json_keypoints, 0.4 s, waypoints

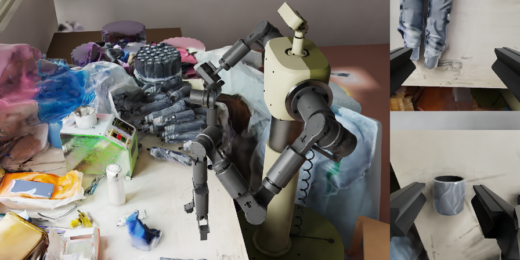R 299 -99 25, 0 1 -100, 98 -19 0, 53. L 403 429 169, -3 1 -100, 4 -100 -1, 78. Camera 533 1500 1315, -8 -82 -56, -99 10 0
{"right": {"points": [298.6, -100.0, 144.8, 263.0, -92.0, 24.8, 334.6, -106.1, 24.8]}, "left": {"points": [406.0, 427.8, 288.5, 404.6, 380.5, 167.9, 400.9, 478.1, 169.2]}}

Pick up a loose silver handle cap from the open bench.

{"right": {"points": [298.5, -100.0, 144.1, 266.9, -93.0, 24.1, 330.2, -105.3, 24.1]}, "left": {"points": [407.9, 427.1, 289.5, 406.6, 379.9, 168.9, 402.8, 477.5, 170.3]}}
